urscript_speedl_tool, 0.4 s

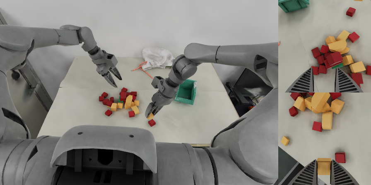R 80 714 491, -34 94 -8, 83 34 44, 31. L -111 678 701, 43 91 1, -38 19 -90, 51. Camera 821, 2 74 67, 100 -3 0

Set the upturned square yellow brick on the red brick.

speedl(in_tool([-0.004, 0.026, 0.020, -0.25, -0.08, -0.08]), a=5) # right
rq_move(255) # right
speedl(in_tool([-0.034, -0.035, 0.012, -0.05, -0.23, 0.08]), a=5) # left
rq_move(145) # left
